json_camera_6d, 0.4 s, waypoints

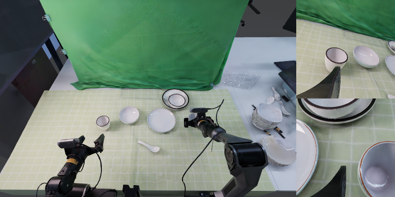R 274 126 942, -3 -8 100, 100 -6 3, 99. L -253 178 715, 20 -51 84, 94 -13 -31, 99. Camera 875, -1 -64 -77
{"right": {"position": [0.274, 0.126, 0.942], "rotation": [-0.055, -0.995, -0.086, 0.998, -0.058, 0.026], "gripper": 0.099}, "left": {"position": [-0.253, 0.178, 0.715], "rotation": [-0.265, -0.853, -0.451, 0.943, -0.131, -0.307], "gripper": 0.099}}

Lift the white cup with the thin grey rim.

{"right": {"position": [0.273, 0.124, 0.957], "rotation": [-0.051, -0.995, -0.091, 0.998, -0.054, 0.029], "gripper": 0.058}, "left": {"position": [-0.206, 0.122, 0.700], "rotation": [-0.494, -0.856, -0.151, 0.786, -0.366, -0.498], "gripper": 0.099}}
